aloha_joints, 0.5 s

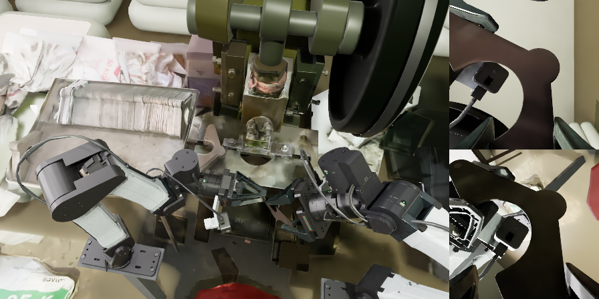R joints 55 53 54 -50 -22 96, 96 -65 225, 5 72 -69, -52 -57 -63, 63. L joints -46 86 19 69 47 101, 150 -19 184, -5 -100 1, 19 -2 -98, 44. Camera -204 -2 874, 56 10 -82, 18 -98 0
[-0.798, 1.507, 0.327, 1.197, 0.821, 1.754, 0.45, 0.959, 0.917, 0.948, -0.875, -0.382, 1.674, 0.64]

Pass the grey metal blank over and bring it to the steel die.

[-0.796, 1.507, 0.327, 1.197, 0.821, 1.753, 0.33, 0.960, 0.919, 0.923, -0.869, -0.357, 1.678, 0.56]
